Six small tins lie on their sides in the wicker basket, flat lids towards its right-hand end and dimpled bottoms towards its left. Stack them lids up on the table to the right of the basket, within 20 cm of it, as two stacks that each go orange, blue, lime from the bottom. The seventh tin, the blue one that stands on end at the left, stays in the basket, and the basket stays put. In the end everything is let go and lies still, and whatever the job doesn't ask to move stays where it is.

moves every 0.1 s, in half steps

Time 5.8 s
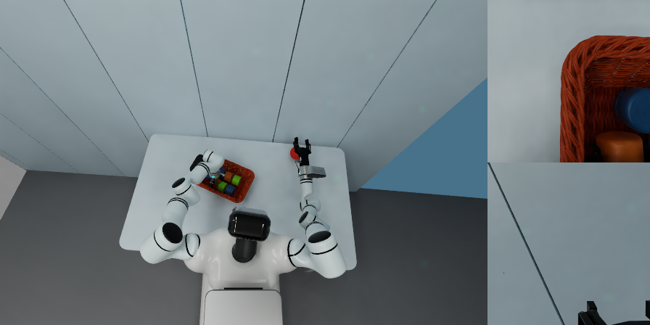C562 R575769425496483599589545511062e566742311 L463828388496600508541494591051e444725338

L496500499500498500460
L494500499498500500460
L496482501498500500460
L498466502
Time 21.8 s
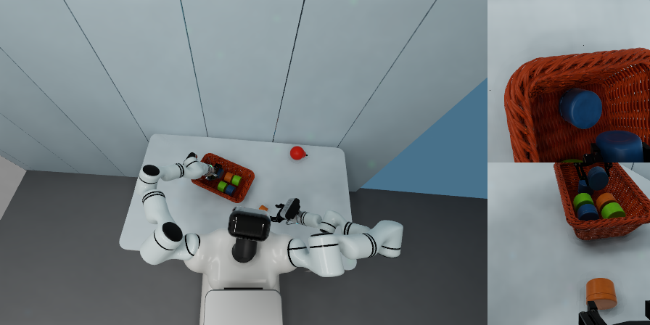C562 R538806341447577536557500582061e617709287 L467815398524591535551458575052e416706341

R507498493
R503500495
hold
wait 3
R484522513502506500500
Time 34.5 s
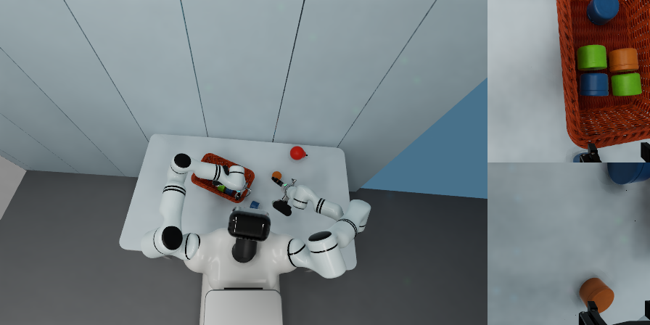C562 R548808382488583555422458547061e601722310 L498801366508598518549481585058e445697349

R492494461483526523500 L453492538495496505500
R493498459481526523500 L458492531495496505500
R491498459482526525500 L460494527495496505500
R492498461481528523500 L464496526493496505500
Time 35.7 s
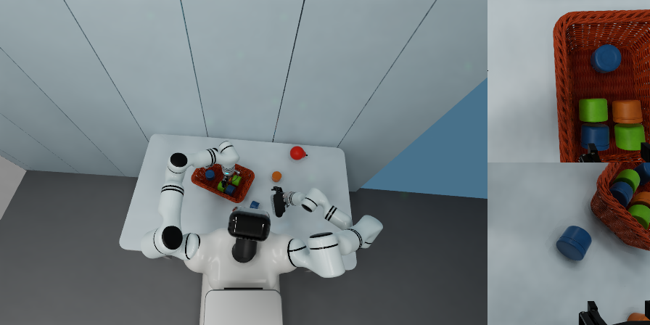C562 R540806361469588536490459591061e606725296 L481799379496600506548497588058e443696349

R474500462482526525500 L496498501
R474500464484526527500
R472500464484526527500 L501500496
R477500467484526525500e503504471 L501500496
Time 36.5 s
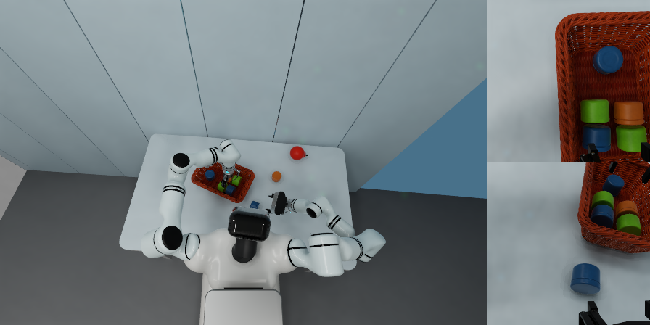C562 R533806352454583532529480594061e606728286 L481799379495600504547499588058e445696349

R490500487490514516500
R488500488489518520500
R492500489488518516500
R492502487486518516500
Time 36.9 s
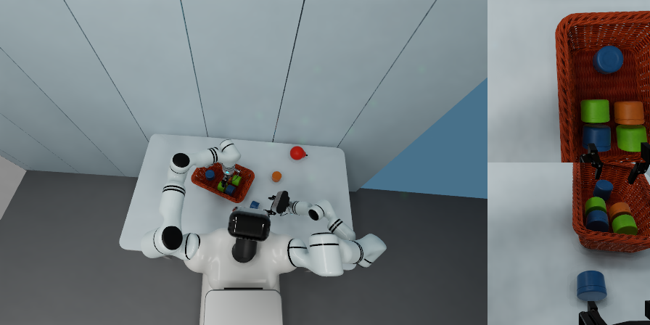C562 R531806350448579532542491590061e606729282 L481799379495600504547499588058e445696349

R488500488487520520500
R492500489488518516500
R495500493493508509500
R495500497
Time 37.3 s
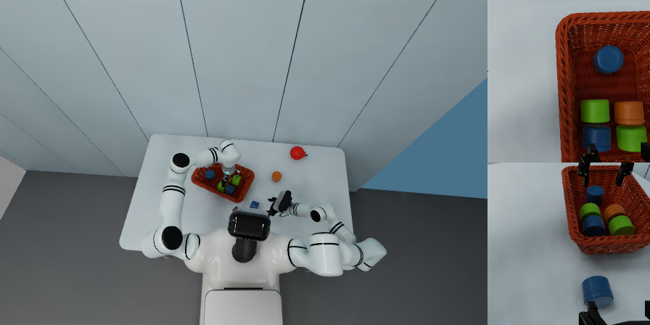C562 R530805349444577532550500586061e605730279 L481799379495600504547499588058e445696349

hold
R497500496
R497500496
R497500496
hold
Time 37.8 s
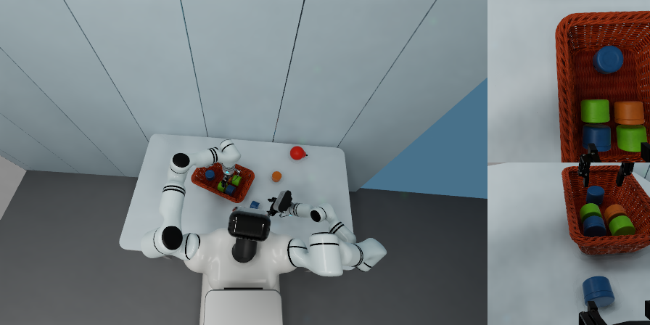C562 R530806349444576532550500586061e605730280 L481799379495600504547499588058e444697349

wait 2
R483520511500494500500 L489528506499500496500
R467540521500486500500 L478554512499500492500
R460540527500486500500 L472560515499498492500
R454540528502492500500 L476558514499498492500
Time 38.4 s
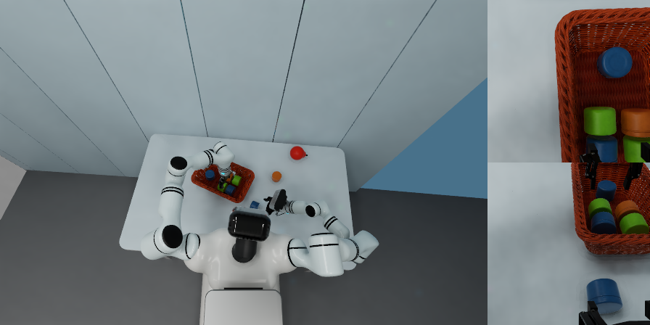C562 R525813352443577528544500590061e601733286 L477808381499600503548498588058e442702348

R449546524 L478560516499498492500
R456536519 L483548511
R466532516 L490546504
R474536514 L494548503
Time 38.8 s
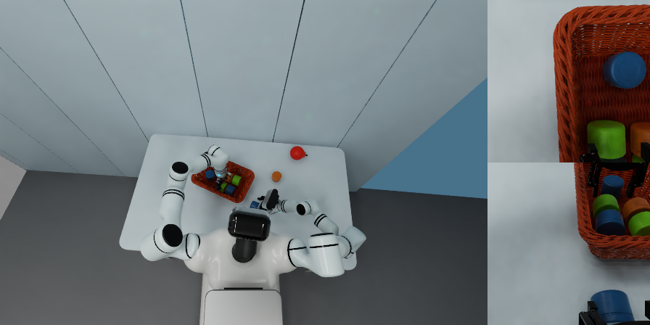C562 R518822355443577528543499590061e594738291 L473818382501600502547497588058e442709346

R479536507 L492548499
R483530507 L495542497
R490526504 L500534498
R494522501 L500528500
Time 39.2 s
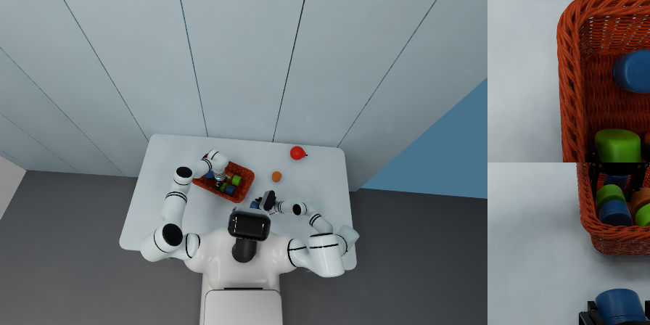C562 R516828356442577528542499591061e590740293 L472826382501600502547497588058e444714344

R496514501 L502518502
R496510501 L504510501
R496504503500500502460 L502506502502500498460
R496500501500500502460 L500504502502500498460
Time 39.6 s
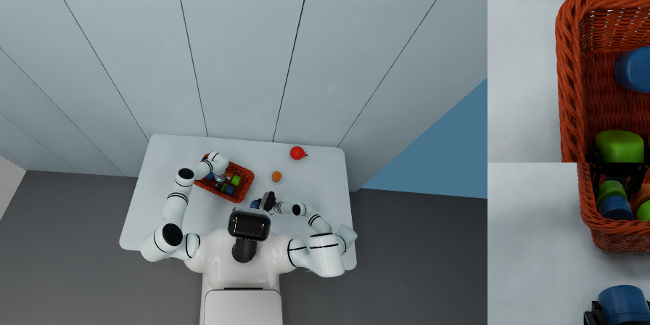C562 R516830356442577528542500591051e589741293 L473827381502600502547497588051e445716343

R498498500500502500460 L499502504502500500460
R498498502500502500460 L499500504502500500460
R498482500500500500460 L499484506502500500460
R498466500 L499468508
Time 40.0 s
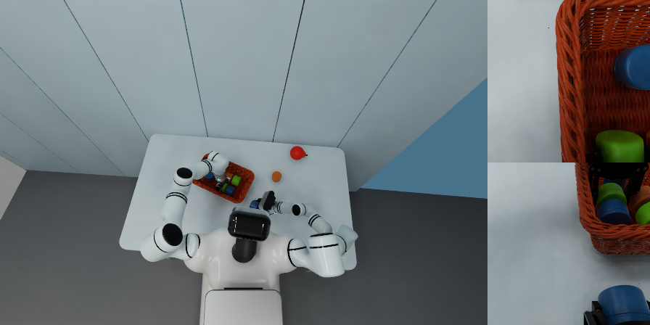C562 R515827356442576528544500590051e590740292 L473826381503600503547496588051e443714344

R500434502 L496434511
R504414501 L496410511
R504442501 L494438513
R508486499 L494478511e492496501
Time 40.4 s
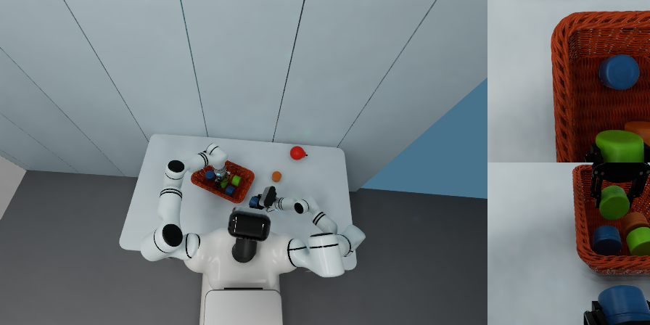C562 R515815356442576528543500590051e595738292 L473814383502600504547496588051e438707347

R508504497 L496498501e497510496
R504502499 L496502499
L496502499
hold
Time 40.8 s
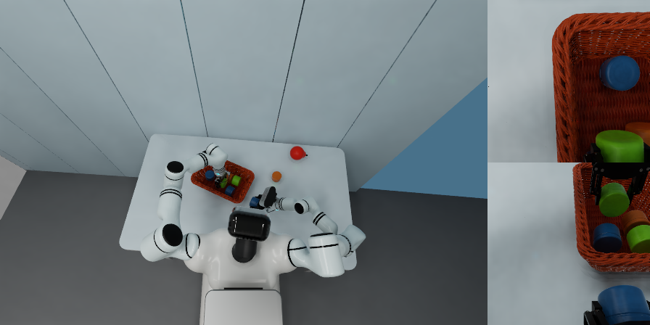C562 R515815356442577528543500590051e595737292 L473814383502600503547496588051e438708346

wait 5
R515498508507488491490
R529494518513478482490
R535492527519474477490
R535492527520472474490
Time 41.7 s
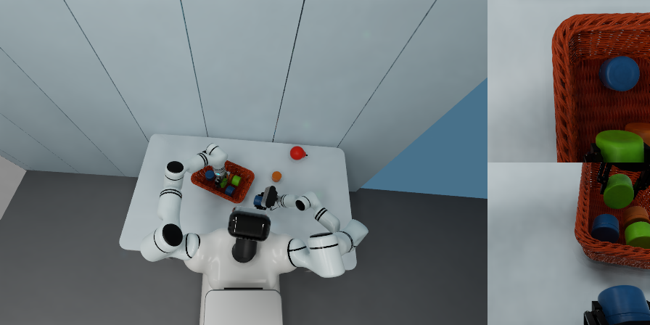C562 R521815359448581527529487595051e597734296 L473814383502600503547496588051e438708346

R534494525518472475490
R535492527519472477490
R535492527519472477490
R535494529518474475490
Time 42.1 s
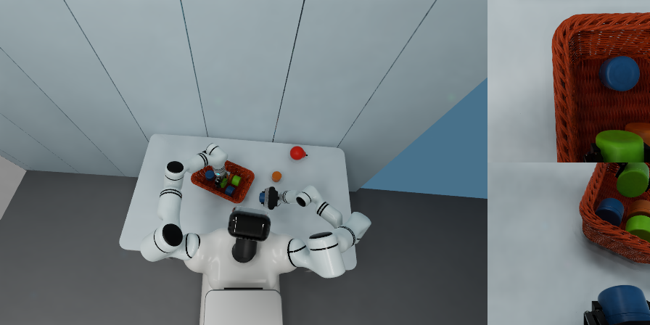C562 R529815363458586528507472596051e599729302 L473814383502600503547496588051e438708346

R533494529518474475490
R531494529519472477490
R531494529519472477490 L506474497
R533494531519474477490 L511448494504500497490
